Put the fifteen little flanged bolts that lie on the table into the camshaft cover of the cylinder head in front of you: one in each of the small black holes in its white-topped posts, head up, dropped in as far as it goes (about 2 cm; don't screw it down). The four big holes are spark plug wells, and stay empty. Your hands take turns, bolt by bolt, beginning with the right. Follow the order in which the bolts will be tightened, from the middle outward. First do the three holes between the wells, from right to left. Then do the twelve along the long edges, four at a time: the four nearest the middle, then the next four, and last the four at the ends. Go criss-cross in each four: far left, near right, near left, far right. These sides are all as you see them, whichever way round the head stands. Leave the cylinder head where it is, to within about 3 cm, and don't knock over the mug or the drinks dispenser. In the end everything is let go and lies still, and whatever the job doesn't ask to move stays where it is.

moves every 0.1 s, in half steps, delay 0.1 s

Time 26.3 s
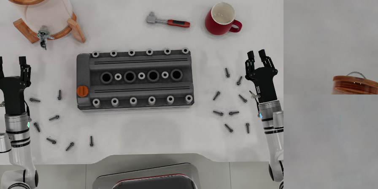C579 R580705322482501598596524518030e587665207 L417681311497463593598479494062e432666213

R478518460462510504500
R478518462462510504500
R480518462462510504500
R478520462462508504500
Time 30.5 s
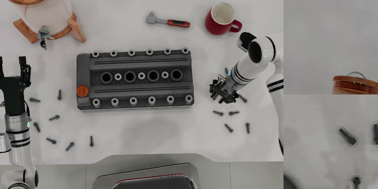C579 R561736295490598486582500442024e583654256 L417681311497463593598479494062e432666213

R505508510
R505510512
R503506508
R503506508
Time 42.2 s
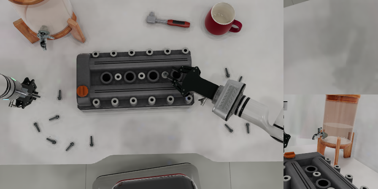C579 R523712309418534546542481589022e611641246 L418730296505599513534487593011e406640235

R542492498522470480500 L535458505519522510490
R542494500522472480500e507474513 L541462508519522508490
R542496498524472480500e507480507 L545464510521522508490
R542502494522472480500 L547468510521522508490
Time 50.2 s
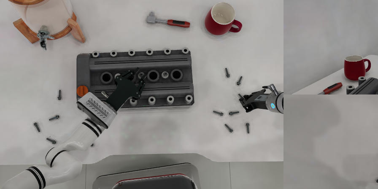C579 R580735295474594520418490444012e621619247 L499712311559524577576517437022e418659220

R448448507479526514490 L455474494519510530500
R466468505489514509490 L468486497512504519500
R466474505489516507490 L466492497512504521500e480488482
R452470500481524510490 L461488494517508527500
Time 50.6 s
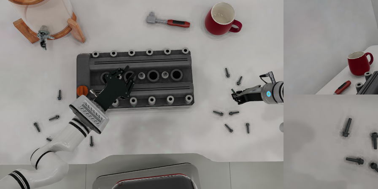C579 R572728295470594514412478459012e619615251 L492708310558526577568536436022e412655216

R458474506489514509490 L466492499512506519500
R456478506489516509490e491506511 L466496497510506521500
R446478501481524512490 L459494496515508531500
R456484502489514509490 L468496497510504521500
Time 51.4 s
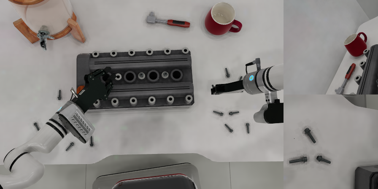C579 R553719297458591505409459491012e614615258 L477706309556531577545567440022e404648212

R442484505481524512490 L459500496513508531500
R452486504489516509490 L464502497508504523500
R454488504489516509490 L467506495506506522500
R442486503481524514490 L457506494511510531500
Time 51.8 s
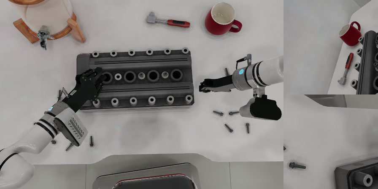C579 R544717298453588502412453509012e611617261 L471706308554535576530577443022e401644211

R452488504487516509490 L466506497508506523500
R452490504487516509490 L468504497506508522500
R440488506483524512490 L459508494509512531500e482470504
R454490502489516509490 L466506497506508524500
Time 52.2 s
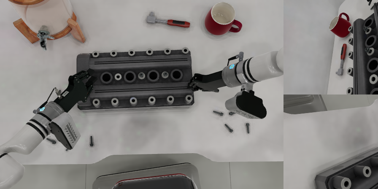C579 R532714299446584500419448529012e608619264 L463707307551541575509585448022e398640210

R454492504489514509490 L470508497504506522500
R440492508481524514490 L461512496507512531500
R422488507479528516490 L449516495506514538500
R425490509479528516490 L449520495504514540500
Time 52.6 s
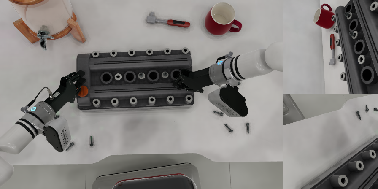C579 R521713301439579500430446547012e604622266 L455710306548549573488586450022e395636210

R425492509479528516490 L453520496504514538500
R427494509479528516490 L454520498504516538500
R424494507479528516490 L454524498502516538500
R426496507477528514490 L455528496500516538500
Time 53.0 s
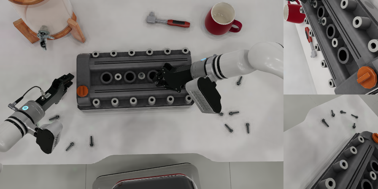C579 R507711303431572502448448568012e599627268 L446715305541559570461580455022e393631212

R428498509479528516490 L459532496498518538500
R432500508479528516490 L460534498498518538500
R442504505477528516490 L464534501497518536500
R450504507479528514490 L470536499495518537500
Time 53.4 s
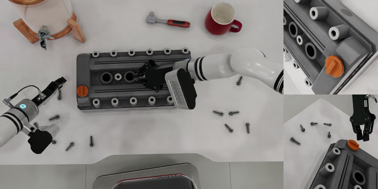C579 R493711305424565506469455584012e593633269 L439722304532570563436565460022e393628217

R458504506477530514490 L476532500493520537500
R464504505479530516490 L482530502491520535500
R470508503479528516490 L488522505491522533500
R474508504477530516490 L489520507491522533500e514492547
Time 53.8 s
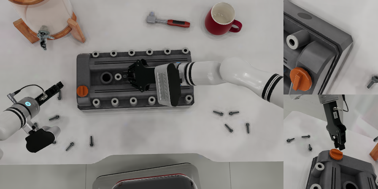C579 R486712306420558514492467594012e591638267 L435730302521581554417544467022e394625226

R478506506477530516490 L493516507491522533500e518492546
R484506505477528514490 L498518500489518529500
R490504499487516509490 L502508504494514519500
R492504501487518509490 L505504506494516517500
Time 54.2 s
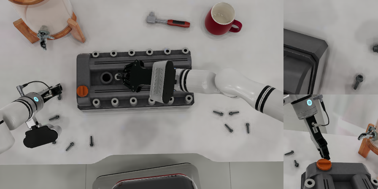C579 R483713307418553521512480597012e590644263 L433732303511587547406525477022e398623236

R490506503481526514490 L498512500488520525500
R492508503479528514490 L501508508486522527500e530500543
R494508501479528514490 L505506510486524525500e529510535
R496508502485520511490 L502512498488514517500
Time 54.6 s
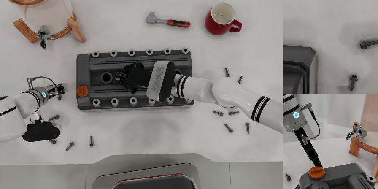C579 R482715309418549530532495595012e590648259 L432735303501593537401505491022e403622244

R496510498489514509490 L504510500491510511500
R500508500492508505490 L502504500497506506500
Le499512494
Le497512490
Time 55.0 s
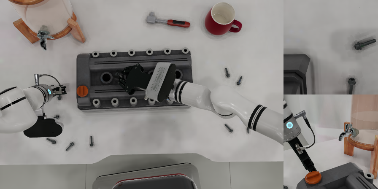C579 R481716309418547533538501593012e589651256 L432736304498594535400499496022e406622247

L502504496
L502502496
hold
hold
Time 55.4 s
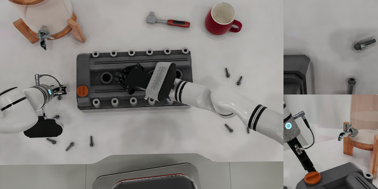C579 R481716309418547533538501593012e589651256 L433736303498594534400499496022e406624246

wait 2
L499504494
R500502500502500498490 L501508488
L501512484
L503514484e492528479
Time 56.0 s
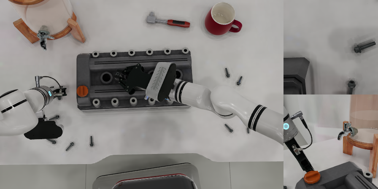C579 R481716308418548533538501593012e589651256 L432737301498594535400499496022e405625245

R500502500 L503514484e494530474
L502518480
L501512488
R502504500 L503508494
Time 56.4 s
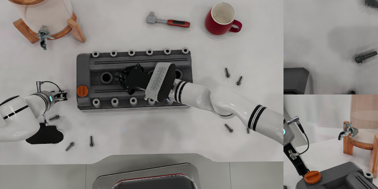C579 R481716308419548533538501593012e589652256 L432740299498594534400499496022e404629242

R504508498 L501510494
R502510498 L501512492
R498508498 L501512494e501518488
R498510498 L500512496e501520488
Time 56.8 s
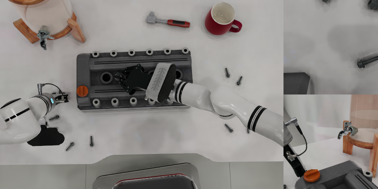C579 R481717309419548533538500593012e589652255 L433741298498594535400499496022e404630241

R498510500 L500514496
R498508500 L498508498
R500504498
hold
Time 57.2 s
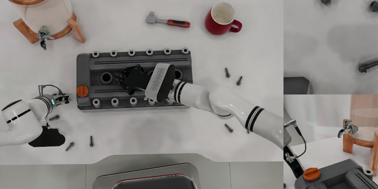C579 R481718309419548533538500593012e588653255 L433743297498594534400499496022e405633239

hold
R500502500500498500514 L500502500500498498478
R500502500500498500512 L500502500500498498478
R500500500500500500509 L500500500500500500489
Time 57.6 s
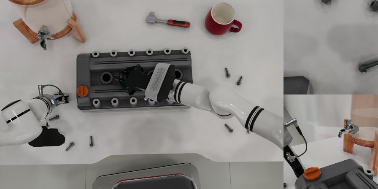C579 R481719309419548533537500593021e588653255 L433743298498594534400500495011e404632239

L500500500500500500489
R504486498502496500500 L502484500498496498489
R512474497506494497500 L502470500497494494490
R529468491513484491500 L507452505495486488490
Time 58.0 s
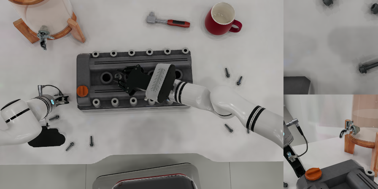C579 R482716308418548532535499594022e591651256 L433741297499594533400502493011e404630240

R545470488519476486500 L507444507492480483490
R559478486525474486500 L515440513492478481490
R561486482525472486500 L515442511492476481490
R562494480523472486500 L523444512492476479490
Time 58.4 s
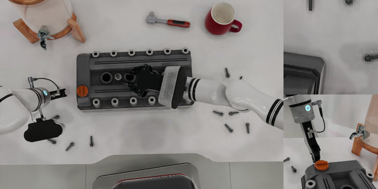C579 R491712304417551524516481597022e599644257 L436730298507596528404514477011e401623241

R563494484525472488500 L523448514490476479490
R562500480523474488500 L526450518490476479490
R562502478523474488500 L530452519490476479490
R560502480525474488500 L534456519490476479490
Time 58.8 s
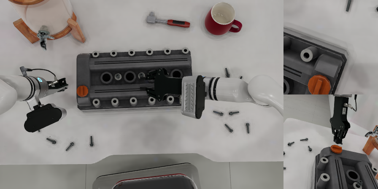C579 R503711300418555517494463593022e606640254 L442720301518596523413527459011e401619242

R562506480525474488500 L536460521492476479490
R560508478525474488500 L540462520492474479490
R560508478523474488500 L542466520490474479490
R562508480523474488500 L546468522490476479490
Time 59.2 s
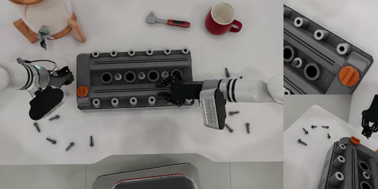C579 R515712295420559511473448581022e611638250 L450712305529593521427536442011e402618244

R562510480525474488500 L548472524490476479490
R562514480525476488500 L550474523490478477490
R560514480525476488500 L550476523490478477490
R558512481525474488500 L550482523490476479490
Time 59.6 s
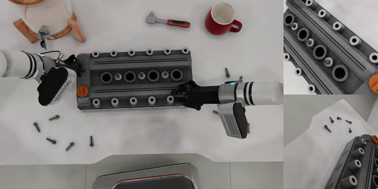C579 R527714291423564508454437562022e615635245 L459706310540589520444541428011e405619247

R558512479525474488500 L552484523490476479490
R560516478525476488500 L555486525490476477490
R560518478525476488500 L555488527492476477490
R558518479525476486500 L555492527492476477490
